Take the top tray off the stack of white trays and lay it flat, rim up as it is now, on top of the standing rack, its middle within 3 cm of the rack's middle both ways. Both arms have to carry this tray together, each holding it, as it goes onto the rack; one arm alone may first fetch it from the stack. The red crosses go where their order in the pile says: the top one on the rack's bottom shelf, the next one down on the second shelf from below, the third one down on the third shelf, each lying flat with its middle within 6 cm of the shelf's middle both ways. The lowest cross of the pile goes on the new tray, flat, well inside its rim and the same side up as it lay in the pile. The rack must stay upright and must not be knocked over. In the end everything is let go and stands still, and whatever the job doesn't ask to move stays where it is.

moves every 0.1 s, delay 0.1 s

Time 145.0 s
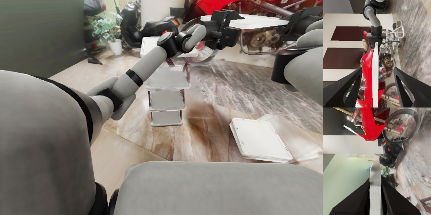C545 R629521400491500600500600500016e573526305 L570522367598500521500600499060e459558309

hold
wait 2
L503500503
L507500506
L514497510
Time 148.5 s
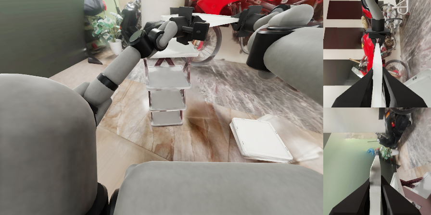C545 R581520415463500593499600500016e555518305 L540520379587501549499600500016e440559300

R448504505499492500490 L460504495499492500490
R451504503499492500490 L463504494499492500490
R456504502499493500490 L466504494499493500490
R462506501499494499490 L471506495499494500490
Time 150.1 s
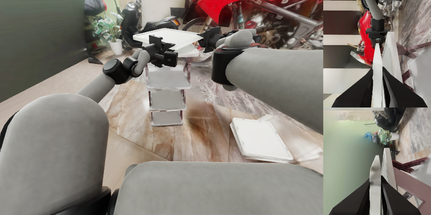C545 R548538418447499585499600500016e539526306 L514538374577501563500600499016e422567281

R500508500e502499500 L499505501
R500506500e502498499 L499503501
R499505500 L499502501
R500504500 L499502501
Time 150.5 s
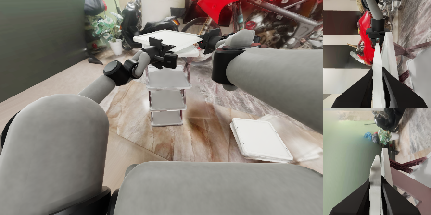C545 R548539418447499585499600500016e539526306 L514539374577501563500600499016e422567281

R500504500 L499502501
R501505500 L499502501
R500504500
R500503500
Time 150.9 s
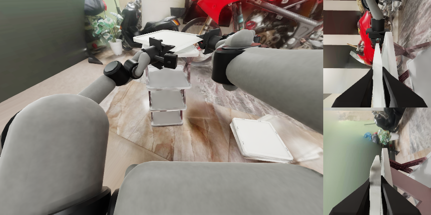C545 R548539418447500585500600500016e539526306 L514539375577500563500600499016e422567280

R500503500
hold
R500502500
R500503500 L500503500
R500504500 L500504500
R500504500 L500503500
R500505500 L500503500
R499504500 L500503500
R499504500 L500503500e497494500
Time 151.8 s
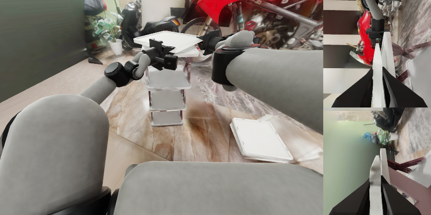C545 R548541418447500585500600500016e539526306 L514540375577500563500600499016e422567280

R499503500e503496499 L500503500e497494500
R499504499e503496499 L500501500
R499503499 L500502500
R500503500 L500502500
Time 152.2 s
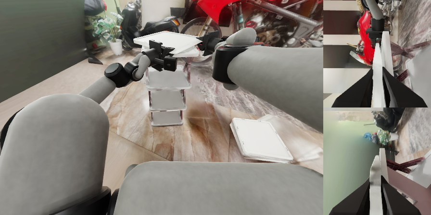C545 R548541418448500585500600500016e540526306 L514541375577500564500600500016e421566280

R501504500 L500503500
R500505500 L500504500
R500506500 L500504500
R501507500 L500504500e497494500
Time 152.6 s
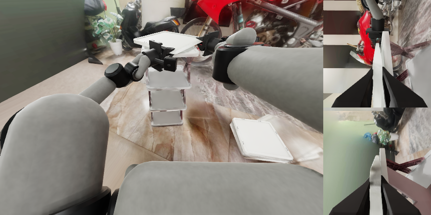C545 R548541418448499585500600500016e540525306 L514541375577500564500600500016e421566280

R501507500e504498499 L500504500e497494500
R501508499e504497499 L500504500
R500500500500500500490 L500500500500500500490
R500500500
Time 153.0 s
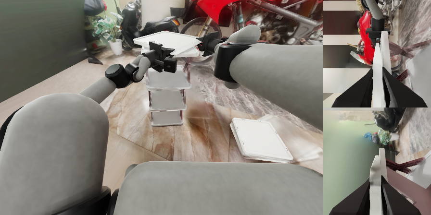C545 R548542418448499585500600501016e540525306 L514542375577499564500600501016e420565280

hold
R500502500
R501502500
R500502500
R500502500500500500531 L500501500500500500532
R500502500500500500532 L500501500500500500532
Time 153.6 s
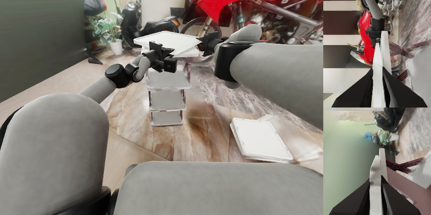C545 R548542418448499585500600501018e540524306 L514542375577499564500600501019e420564280

R500501500500500500526 L501501499500500500524
R500500500500500500506 L501502499500501500505
L501502499
L501502499
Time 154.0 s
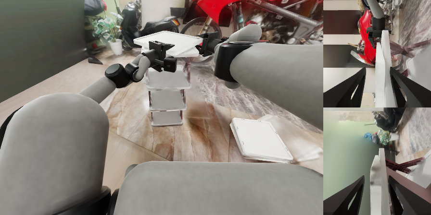C545 R548542418448499585499600501045e540524306 L514542375577499564500600501045e420564280

hold
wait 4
R504501498 L498501496
R508501496 L497501491
R518501492 L494501482
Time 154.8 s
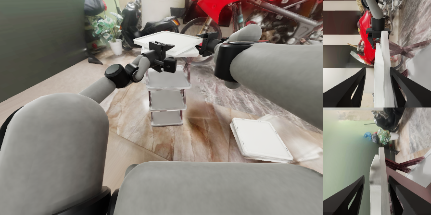C545 R547542417447499585499600500045e541524306 L514543374577500563500600500045e419564279

R528500489 L489499476
R534502488 L487501477e480476478
R534504489501502499500 L487504479e482471479
R532511493501502497517 L483499487499500498500
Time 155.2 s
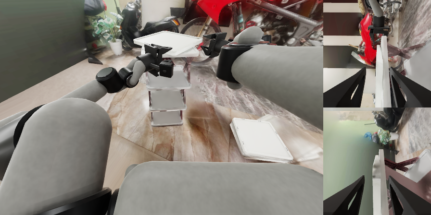C545 R556542413447499585499600501045e542526307 L510542365578499563501600500045e414558272

R532517497502503496517e512510505 L481495493499501496500
R539525498503504494510e515516506 L474492498498503493500
R545528498504504492500 L466488501498503491500
R554536496504505489500 L453486502498503488500
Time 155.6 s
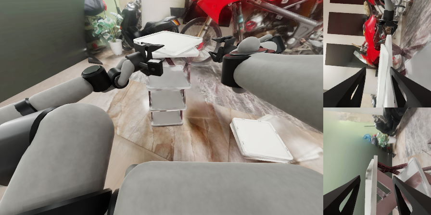C545 R568548411449499586507600505062e548531309 L501537362579493560510599499045e409547267

R562542492503506489500 L447485498497505485500
R566545488503506488500 L439488494496505484500
R565544486504505487500 L437490490494507485500
R541527490502504492500e518517499 L462491493496504493500
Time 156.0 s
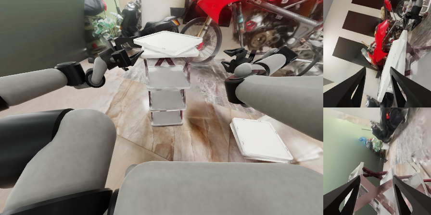C545 R590562408454502589523597510062e556544310 L478531361581477554533594491045e408530262

R517512495500502498500e506502499 L491487498
R497495502 L505494498
R496489503503499499500 L503501499
R499494501 L502504499
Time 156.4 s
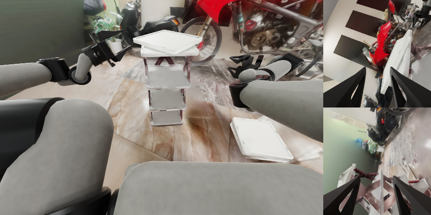C545 R598567406456505590528596508062e560547310 L471526361580474553536593490045e409523260

R500497500 L502503499
L502502499
hold
hold
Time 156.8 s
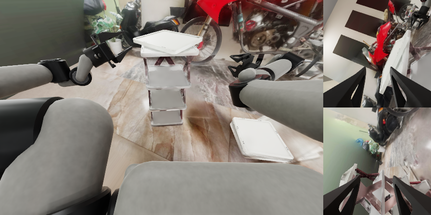C545 R598566406456504590528595509062e560547310 L472527360581474553536593490045e409523260

hold
hold
hold
hold
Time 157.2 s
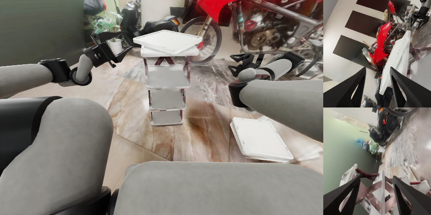C545 R598566406456504590528595510062e560547310 L472527360581474553536593490045e409523260

hold
hold
R504504499 L496501502501500499500
R507506498500499498500 L493502505501500498500
R516515495499499495500 L482503510501500495500
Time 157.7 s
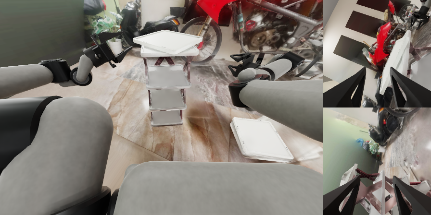C545 R598565406456503590529595511062e561547310 L471527361580473553537592490045e409525261

R523524493498499494500 L476505513502501494500
R534535488497499491500e525512495 L464509518503501491500
R541539484498498489500e529515493 L457509520504501489500
R547542479498497487500 L447515520504499486500
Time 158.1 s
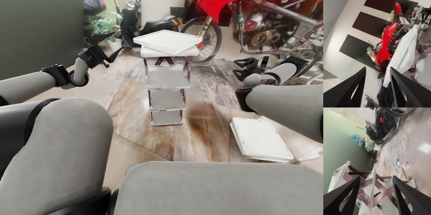C545 R607573403454510588540591511062e568551308 L460529367578464551545589493045e409537266

R551546475498497485500 L442516518505498484500e515566523
R552548469499497485500 L441519514506496484500e520560523
R550547466499496486500 L443524509507494483500
R546546462499495487500 L451528503507492486500
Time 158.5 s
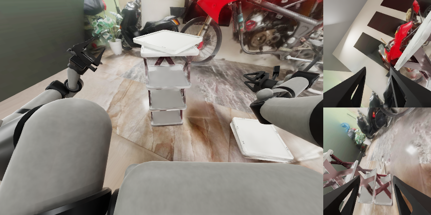C545 R626589392453521586558580513062e581558303 L436536374567446551562579502045e415559274

R544544459500494487500e532527474 L457523499508491487500
R542543454500494487500e528532471 L465523494509489490500
R540545448500494487500 L470529493508487491500
R535542443501494488500 L478534488508485491500
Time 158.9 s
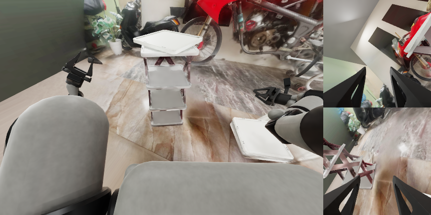C545 R641605377449530581572567520062e592568292 L419545374550432553571567519045e424571281

R530536441503493489500 L483539487506484491500e536547501
R522535437503492489500 L490539482506485493500
R518537431502492489500 L496535480505486494500
R511536429502493489500 L497529472505487494500
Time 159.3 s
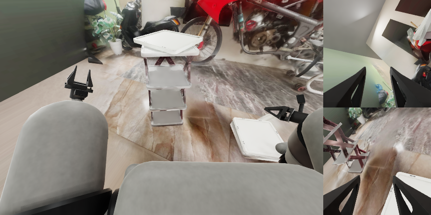C545 R651617354445534577579553533062e599584274 L412558368531422555570558542045e438587281

R505534431503495490500 L499526466504488494500
R498533433504496490500 L499522459503490494500
R495534432504498489500 L502519455501493495500e526536455
R488533435504499489500 L505512445500495495500e523534440
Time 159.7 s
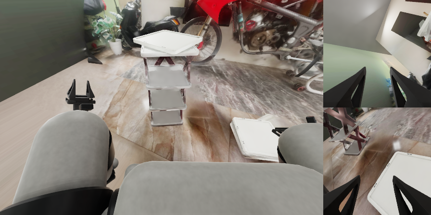C545 R651629328445539574583537542062e597596249 L413565354518417554567550555045e452601272

R483535436504500489500e473520438 L507508437500496494500
R479534440504502489500e470515437 L512504434499499494500
R480534441502503489500 L515502436497501494500
R479530449502504490500 L516498442497502495500
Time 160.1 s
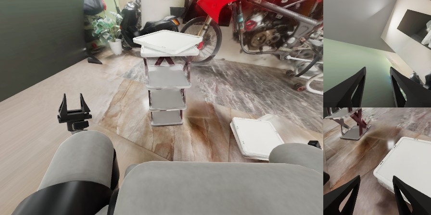C545 R643641304451543576587519546062e586603227 L416565330509416553569544557045e460611247

R480525457503504491500e469503459 L516497449496503495500
R482520466502504492500e475499464 L515495457496503496500
R485519468501504493500 L514495463497503497500
R487518478501503495500 L512496472497502498500
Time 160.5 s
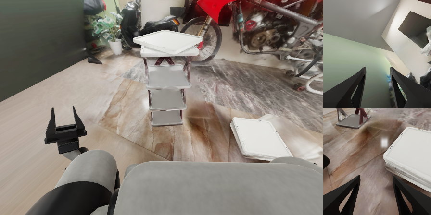C545 R635649289460546579590505543062e574605214 L422562311506417555574540553045e467611224

R490519483500502496500 L510497478498502498500
R496520491500502497500 L506498485
R500523495 L503499490499501500500
R502519497 L502499494
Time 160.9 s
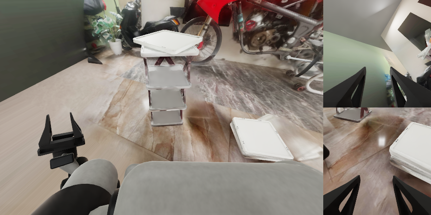C545 R630656283463548580591500542062e568605211 L426560303505418556577539551045e470609215

R503511500 L501499497e510503503
R505504502 Le510504505
R504503501 L499499498
R504501500
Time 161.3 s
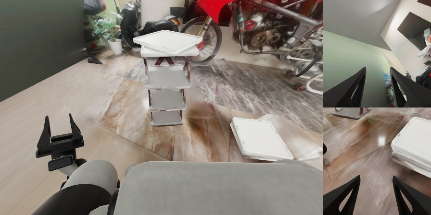C545 R630660283464548580591500541062e569606212 L426560302505418557577540550045e473609215

R504501500
R504501500
R503501500
hold
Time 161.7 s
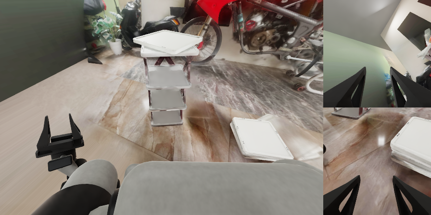C545 R631660283464548580591500541062e569606212 L426560302505418557577540550045e473609215

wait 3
B498497494
B496493489
B494489484
B493487482
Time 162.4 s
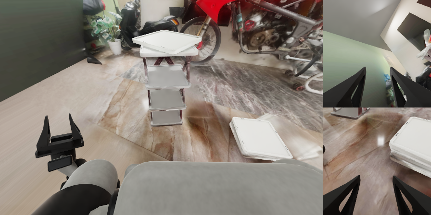C545 R631660283465548580591500540062e569606212 L426560302505418557577540550045e473609215

B493485481
B494485481
B494485481
B494485481
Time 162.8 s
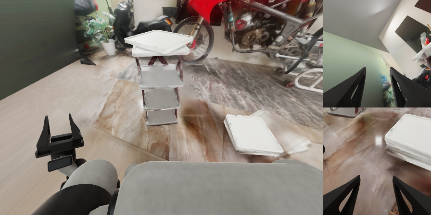C545 R631660283465548580591500540062e569606212 L426560302505418557577540550045e473609215

B493485481
B493485481
B493485481
B494485481
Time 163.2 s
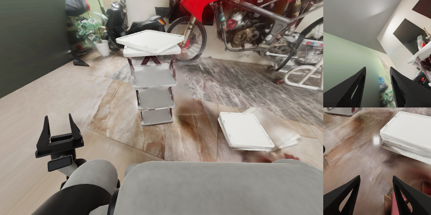C545 R631660283465548580591500540062e569606212 L426560302505418557577540550045e473609215

B494485481
B494485481
B494485481
B494485481
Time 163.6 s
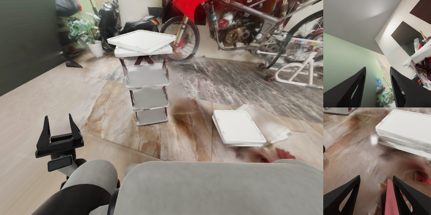C545 R631660283465548580591500540062e569606212 L426560302505418557577540550045e473609215

B494485481
B493485481
B493485481
B493484481
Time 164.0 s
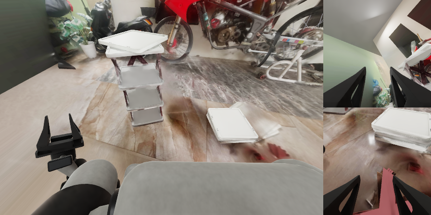C545 R631660283465548580591500540062e569606212 L426560302505418557577540550045e473609215

B494484481
B494485481
B494485481
B494485481
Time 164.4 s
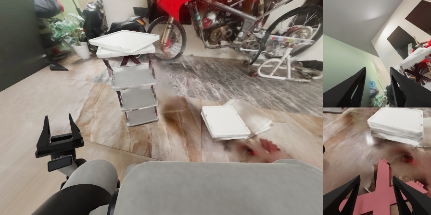C545 R631660283465548580591500540062e569606212 L426560302505418557577540550045e473609215

B494485481
B494485481
B494485481
B494485481
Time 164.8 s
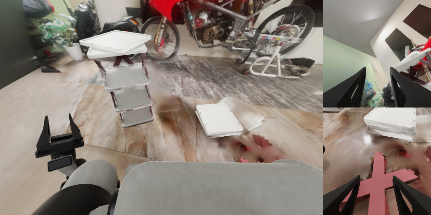C545 R631660283465548580591500540062e569606212 L426560302505418557577540550045e473609215

B494485481
B493485481
B495489487
B497492493
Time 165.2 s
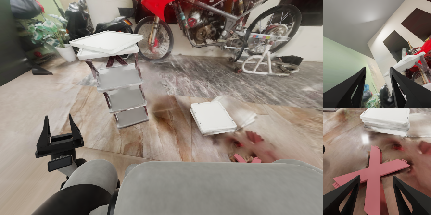C545 R631660283465548580591500540062e569606213 L426560302505418557577540550045e473609215

hold
hold
hold
hold
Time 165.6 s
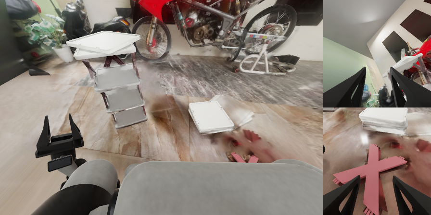C545 R631660283465548580591500540062e569606212 L426560302505418557577540550045e473609215

hold
R498505498
R497508497
R495516493
R493523492
R495525494
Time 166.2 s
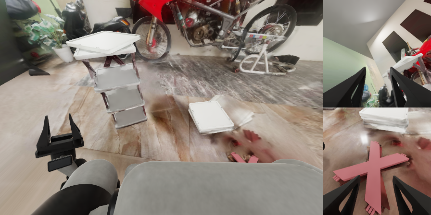C545 R630664281465548581592500540062e569606213 L426560302505418557577540550045e473609215

R498521500
R501513504
R501509504
R500504502501500500460
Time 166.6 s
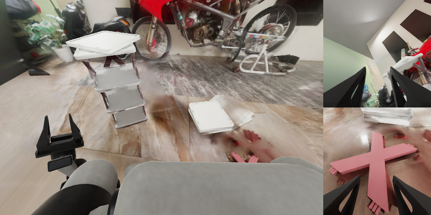C545 R629672279465548581592500540062e571607215 L426560302505418557577540550045e473609215

R499502502500500500460
R499501502500500500460
R499501501500499500469
R499501501500499500469
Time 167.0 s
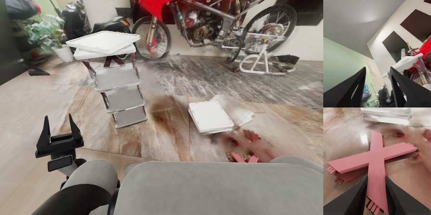C545 R629673280465548581592500540032e572607216 L426560302505418557577540550045e473609215

R499501502500499500469
R499501502
hold
hold
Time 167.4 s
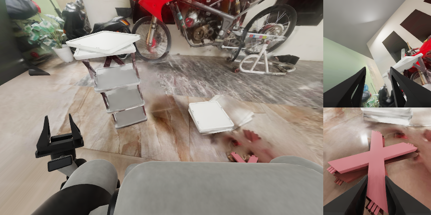C545 R629673280465548581592500540032e572607216 L426560302505418557577540550045e473609215

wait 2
R500496500
R500492499
R500482501
R501476499
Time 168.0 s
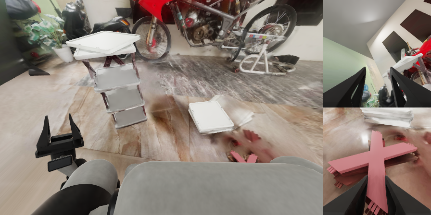C545 R629670282464548580591500541032e572607215 L426560302505418557577540550045e473609215

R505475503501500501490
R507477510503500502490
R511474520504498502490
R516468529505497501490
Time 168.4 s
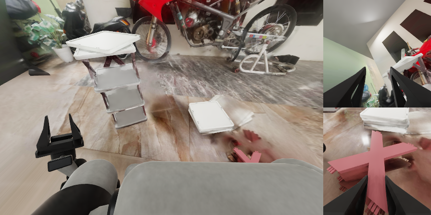C545 R630662283463546581591502541026e571606214 L426560302505418557577540550045e473609215

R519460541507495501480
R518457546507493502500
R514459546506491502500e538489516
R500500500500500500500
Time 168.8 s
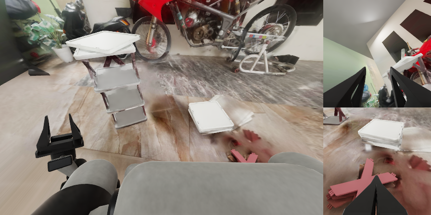C545 R637647299455538581588500548000e579605219 L426560302505418557577540550045e473609215

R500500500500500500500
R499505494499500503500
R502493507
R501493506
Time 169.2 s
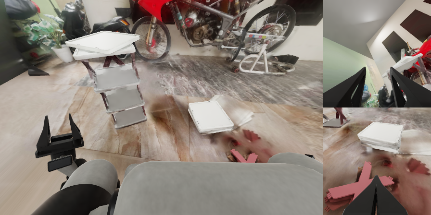C545 R638646300455538581587501549000e583603219 L426560302505418557577540550045e473609215

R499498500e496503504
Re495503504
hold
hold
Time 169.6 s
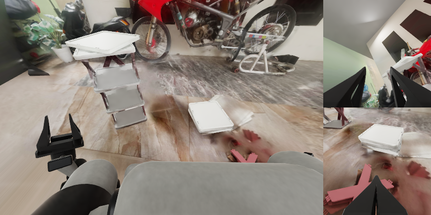C545 R638645302453537580587501550000e583604220 L426560302505418557577540550045e473609215

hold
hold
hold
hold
